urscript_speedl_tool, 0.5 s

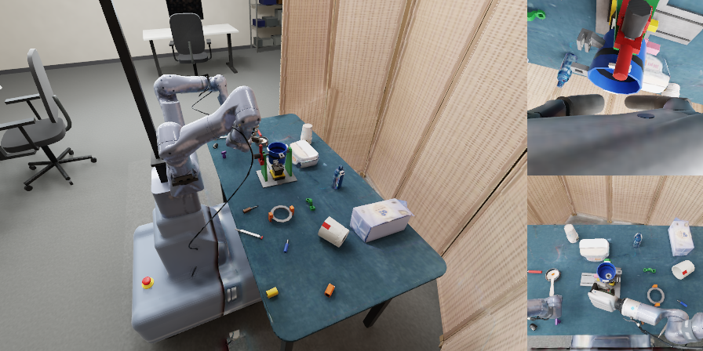R -21 633 1006, 68 72 15, -42 22 88, 20, tips -7 110 107, -24 130 133, -28 82 82, -48 88 81, -64 89 70. L -254 818 1381, -26 96 -7, -12 4 99, 14, tips -17 109 102, -2 123 133, 8 89 66, 27 85 67, 45 85 61. Camera 873, -1 65 76, 100 1 0

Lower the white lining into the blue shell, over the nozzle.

speedl(in_tool([0.000, 0.000, 0.000, 0.00, 0.00, 0.00]), a=5) # right
rq_move(189) # right
set_thumb([0.000, 0.000, 0.000]) # right
set_index([0.000, 0.000, 0.000]) # right
set_middle([0.000, 0.000, 0.000]) # right
set_ring([0.000, 0.000, 0.000]) # right
set_little([0.000, 0.000, 0.000]) # right
speedl(in_tool([0.020, 0.033, 0.023, 0.01, 0.03, -0.16]), a=5) # left
rq_move(175) # left
set_thumb([0.001, -0.003, 0.007]) # left
set_index([0.000, 0.009, 0.003]) # left
set_middle([0.000, 0.000, 0.000]) # left
set_ring([0.000, 0.000, 0.000]) # left
set_little([0.000, 0.000, 0.000]) # left
